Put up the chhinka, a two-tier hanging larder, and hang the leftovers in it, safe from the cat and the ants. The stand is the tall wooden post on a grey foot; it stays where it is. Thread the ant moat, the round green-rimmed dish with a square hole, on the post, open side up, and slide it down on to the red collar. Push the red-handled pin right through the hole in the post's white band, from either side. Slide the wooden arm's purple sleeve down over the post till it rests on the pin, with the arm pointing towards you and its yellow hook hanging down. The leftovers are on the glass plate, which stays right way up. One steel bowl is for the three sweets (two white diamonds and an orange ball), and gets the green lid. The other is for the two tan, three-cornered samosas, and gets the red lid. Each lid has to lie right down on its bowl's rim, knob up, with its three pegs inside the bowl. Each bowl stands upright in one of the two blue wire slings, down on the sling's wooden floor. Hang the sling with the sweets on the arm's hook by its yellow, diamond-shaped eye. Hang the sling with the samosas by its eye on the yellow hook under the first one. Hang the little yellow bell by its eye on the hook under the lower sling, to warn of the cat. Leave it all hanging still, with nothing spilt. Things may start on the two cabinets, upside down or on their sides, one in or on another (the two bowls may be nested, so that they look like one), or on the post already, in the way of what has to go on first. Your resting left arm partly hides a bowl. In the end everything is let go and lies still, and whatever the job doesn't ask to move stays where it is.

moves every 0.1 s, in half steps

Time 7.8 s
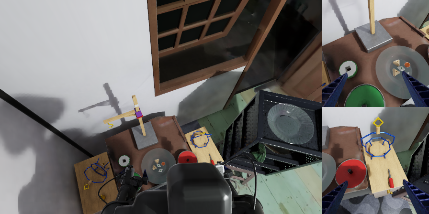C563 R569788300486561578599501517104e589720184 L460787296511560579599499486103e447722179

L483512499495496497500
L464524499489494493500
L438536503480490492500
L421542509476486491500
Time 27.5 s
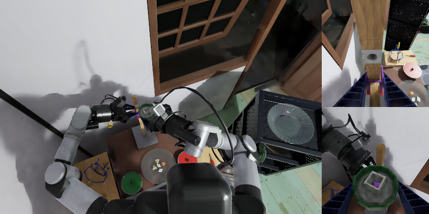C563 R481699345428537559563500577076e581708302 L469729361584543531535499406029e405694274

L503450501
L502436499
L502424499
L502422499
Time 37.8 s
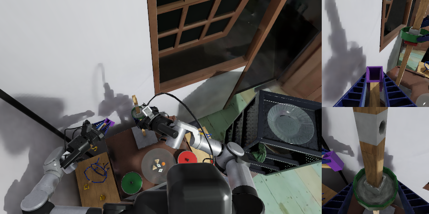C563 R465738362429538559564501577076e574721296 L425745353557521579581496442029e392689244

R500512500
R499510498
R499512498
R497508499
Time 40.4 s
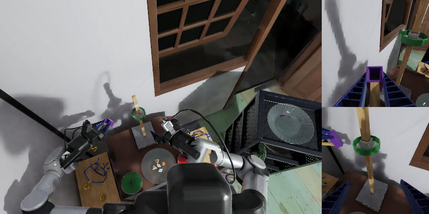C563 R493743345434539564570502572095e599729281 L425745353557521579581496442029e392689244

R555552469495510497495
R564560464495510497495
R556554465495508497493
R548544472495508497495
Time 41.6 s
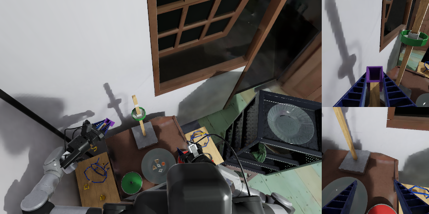C563 R528774327451547573584503555069e618732241 L425745353557521579581496442029e392689244

R557550473497510497492
R564556471495512497494
R563556469495512497492
R562554470495510497495
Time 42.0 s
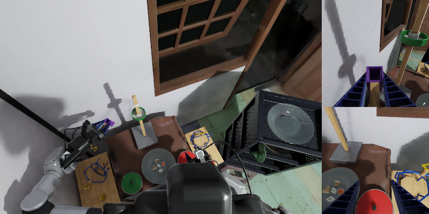C563 R540785321457549576587503548060e619730228 L425745353557521579581496442029e392689244

R557550473495510497493
R555548476497510497495e490492444
R549544476497510497494
R549542476497510497500
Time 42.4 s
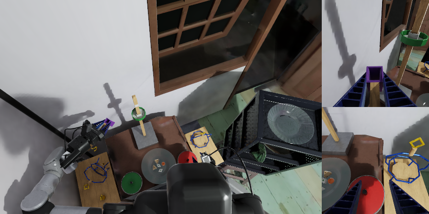C563 R551794316462551577590502543052e618728218 L425745353557521579581496442029e392689244

R558548473496510499493
R571560466495512497494
R565556468496512495500
R552546473495512497500
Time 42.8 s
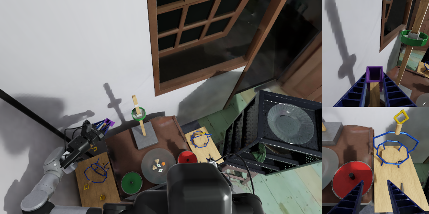C563 R562804310469554578593501536046e614727209 L425745353557521579581496442029e392689244

R557550473496512499500
R568558470497512497500
R567556468495512497500
R560548472495512497500
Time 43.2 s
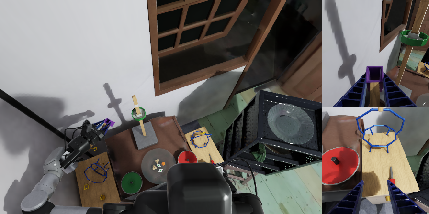C563 R574815304475556579596501529046e608728203 L425745353557521579581496442029e392689244

R558548473497510497500
R558550471497510497500
R555544474497510497500
R544536479497510499500
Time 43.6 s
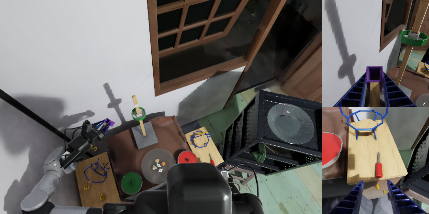C563 R585823299481558580597500523046e602730200 L425745353557521579581496442029e392689244

R525520488497506499500
R509506495
hold
hold
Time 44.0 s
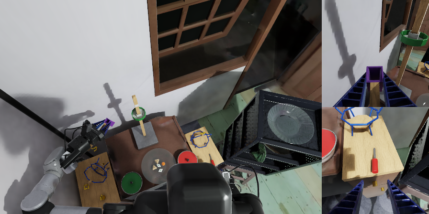C563 R587825298483558579598500522046e601731200 L425745353557521579581496442029e392689244

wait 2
R498512513
R495524529
R490530541
R489532544501498502500
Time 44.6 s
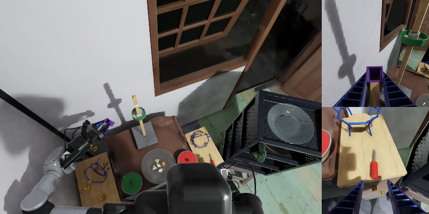C563 R586830304482558579598500522046e600735205 L425745353557521579581496442029e392689244

R490530539
R492524534
R490520528
R492518526
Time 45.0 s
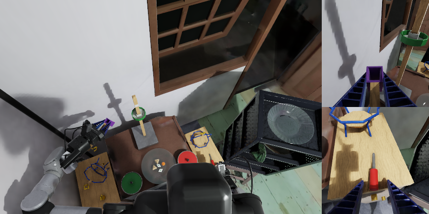C563 R584835311482558579597500522046e599739212 L425745353557521579581496442029e392689244

R494510515500500500460
R497502505500500500460
R498500501500500500469
R498500501500500500485
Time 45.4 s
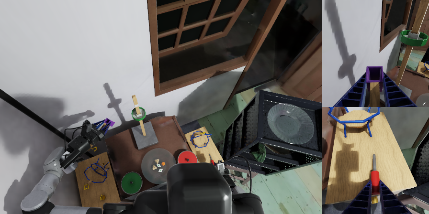C563 R584835312482558579597500522016e599740214 L425745353557521579581496442029e392689244

R498500501500500500485
R500500500500500500485
R500482500
R500464500
R498446501
R496438499
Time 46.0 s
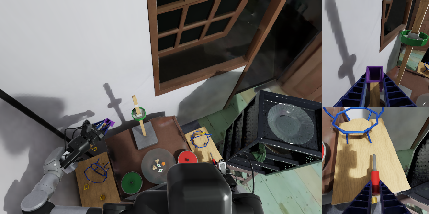C563 R584827312482559579598500522016e604736212 L425745353557521579581496442029e392689244

R496446499
R496458499
R497478499
R497494499
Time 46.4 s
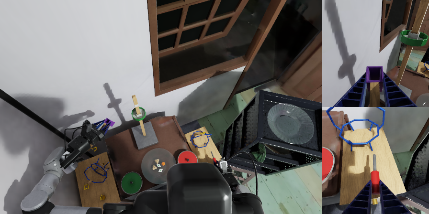C563 R584820312482558579597500522016e610731210 L425745353557521579581496442029e392689244

hold
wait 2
R476488504506492498490
R454476508510484499490
R439466512513480500490
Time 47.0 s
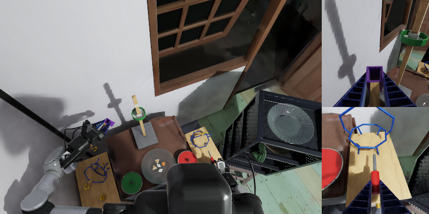C563 R578817313477555580596498530016e609732210 L425745353557521579581496442029e392689244

R437464512512478498490
R435464513513478500490
R423454515516472499490
R410446514520470498490
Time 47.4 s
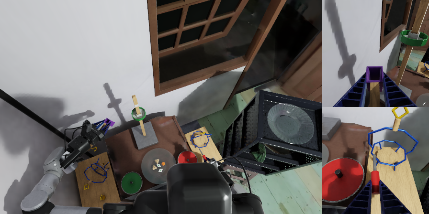C563 R563809315463547580589492546016e609732211 L425745353557521579581496442029e392689244

R403438513522468497490
R404436508522468497490
R405430506524470496490
R406430503526470496490
